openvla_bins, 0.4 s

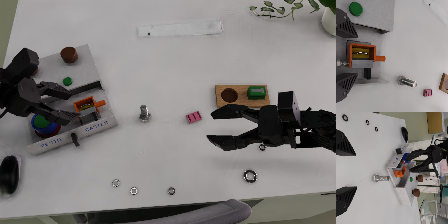R 116 39 733, -86 4 51, 23 -86 46, 59. L -262 -14 787, 52 16 84, 44 79 -42, 66. Camera 767, 0 -47 -88

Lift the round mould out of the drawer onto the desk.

128 128 128 128 128 128 142 122 132 125 130 103 79 155
